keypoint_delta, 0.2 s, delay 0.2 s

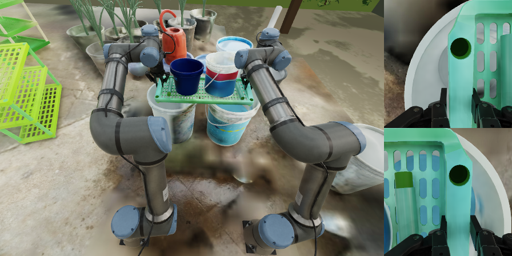R 350 574 800, 1 99 12, 100 0 -3, 28. L -177 582 817, 1 99 12, 100 0 -3, 28. Camera 976, 2 77 64, 100 -3 0

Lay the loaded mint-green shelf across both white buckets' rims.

R499503500530500500474500501 L500503499472500501529500499
